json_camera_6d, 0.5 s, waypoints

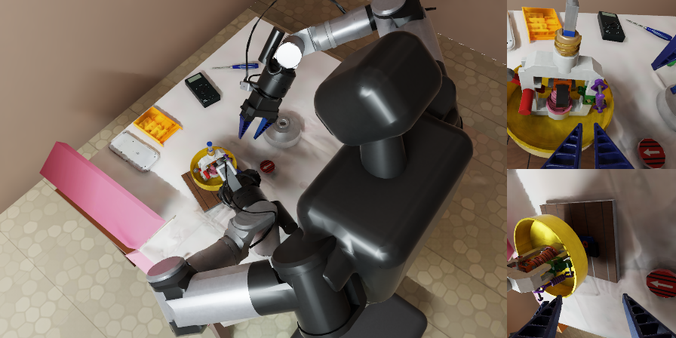R -16 -100 1224, -46 71 54, 75 -3 67, 57. L -66 7 1178, -35 -50 79, 84 -55 3, 13. Camera 1153, -1 -50 -86
{"right": {"position": [-0.016, -0.100, 1.224], "rotation": [-0.486, -0.706, 0.516, 0.746, -0.027, 0.665], "gripper": 0.057}, "left": {"position": [-0.066, 0.007, 1.178], "rotation": [-0.420, -0.675, -0.607, 0.837, -0.547, 0.028], "gripper": 0.013}}

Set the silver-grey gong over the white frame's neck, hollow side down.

{"right": {"position": [0.046, -0.140, 1.277], "rotation": [-0.813, -0.551, 0.187, 0.517, -0.535, 0.668], "gripper": 0.058}, "left": {"position": [-0.104, 0.127, 1.114], "rotation": [-0.024, -0.696, -0.718, 0.995, -0.083, 0.047], "gripper": 0.012}}
